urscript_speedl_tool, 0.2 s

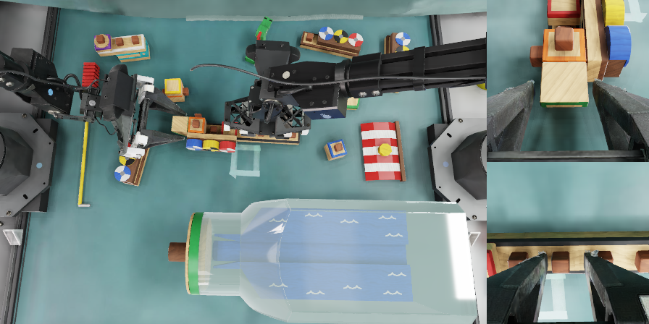R 45 637 197, -1 100 1, 100 1 -6, 27. L -125 632 208, 88 46 -6, -6 0 -100, 43. Camera 667, 1 98 21, 100 -1 0

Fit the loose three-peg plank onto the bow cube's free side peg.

speedl(in_tool([0.000, 0.001, -0.013, 0.01, 0.00, 0.00]), a=5) # right
rq_move(151) # right
speedl(in_tool([-0.004, -0.006, -0.011, 0.00, 0.00, 0.00]), a=5) # left
rq_move(83) # left
